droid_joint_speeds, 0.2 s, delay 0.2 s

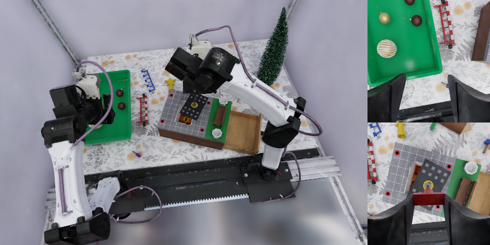R joints 57 105 127 -88 38 55, 266 -35 305, 70 -6 -71, -9 -100 -1, 42. L joints 6 51 65 -57 13 11, 233 304 250, 74 -14 -66, -18 -98 1, 63. Camera -167 44 881, 46 -3 -89, -11 -99 -2

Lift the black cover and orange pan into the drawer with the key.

[-0.10, -0.69, -0.50, 0.06, -0.11, -0.34, 1.00, 0.00, 0.00, 0.00, 0.00, 0.00, 0.00, 0.25]
